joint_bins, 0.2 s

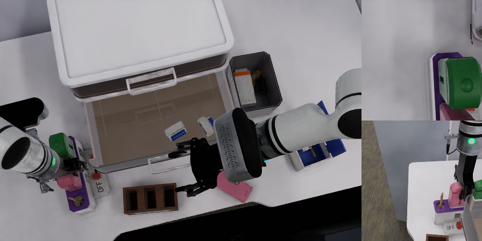R joints 33 85 -117 -107 86 61 -39, 262 5 279, 1 71 -70, 100 -1 0, 58. L joints -47 -81 131 80 -67 -79 -48, 330 245 141, 1 1 -100, 8 -100 -1, 33. Camera 159 27 978, 27 -6 -96, -21 -98 0

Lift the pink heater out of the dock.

128 128 128 128 128 128 128 237 127 133 126 135 124 124 125 2
